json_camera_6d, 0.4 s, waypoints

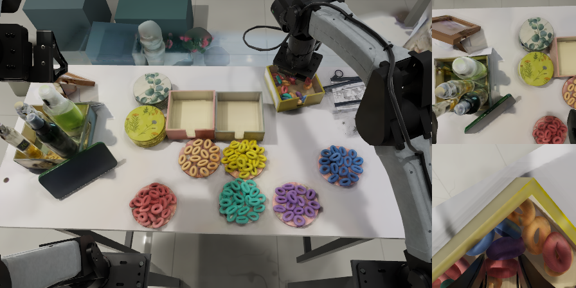R 204 -174 803, 12 32 94, 88 41 -25, 25. L -282 -119 457, 4 -7 100, 100 3 -4, 98. Camera 679, -2 -43 -90
{"right": {"position": [0.204, -0.174, 0.803], "rotation": [0.468, -0.853, 0.233, 0.876, 0.412, -0.251], "gripper": 0.025}, "left": {"position": [-0.282, -0.119, 0.457], "rotation": [0.025, -0.997, -0.066, 0.999, 0.028, -0.042], "gripper": 0.098}}

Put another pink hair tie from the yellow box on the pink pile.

{"right": {"position": [0.199, -0.198, 0.741], "rotation": [0.443, -0.880, 0.172, 0.893, 0.417, -0.165], "gripper": 0.021}, "left": {"position": [-0.282, -0.119, 0.457], "rotation": [0.025, -0.997, -0.067, 0.999, 0.028, -0.042], "gripper": 0.098}}
